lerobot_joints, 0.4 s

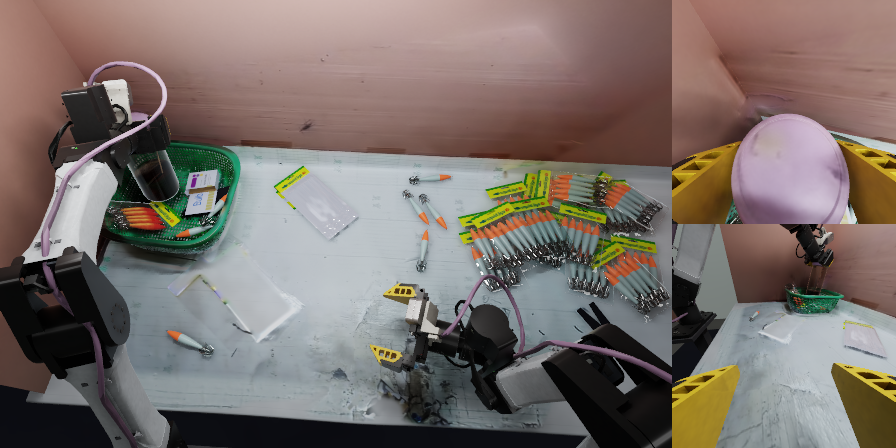R joints 30 107 20 75 -44 -12, 254 -29 95, 26 96 -14, 97 -25 7, 94. L joints 17 122 109 -20 -1 3, 586 486 213, 80 25 -55, 27 -96 -5, 87. Camera 42 46 804, 50 3 -86, 5 -100 0
{"right_j1.pos": 30.3, "right_j2.pos": 106.9, "right_j3.pos": 20.5, "right_j4.pos": 75.1, "right_j5.pos": -44.3, "right_j6.pos": -11.8, "right_grip.pos": 99, "left_j1.pos": 16.6, "left_j2.pos": 122.1, "left_j3.pos": 109.2, "left_j4.pos": -20.4, "left_j5.pos": -0.6, "left_j6.pos": 3.0, "left_grip.pos": 92}

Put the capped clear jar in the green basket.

{"right_j1.pos": 30.3, "right_j2.pos": 106.9, "right_j3.pos": 20.5, "right_j4.pos": 75.1, "right_j5.pos": -44.3, "right_j6.pos": -11.8, "right_grip.pos": 100, "left_j1.pos": 16.2, "left_j2.pos": 121.2, "left_j3.pos": 105.8, "left_j4.pos": -17.3, "left_j5.pos": -1.3, "left_j6.pos": 2.5, "left_grip.pos": 75}
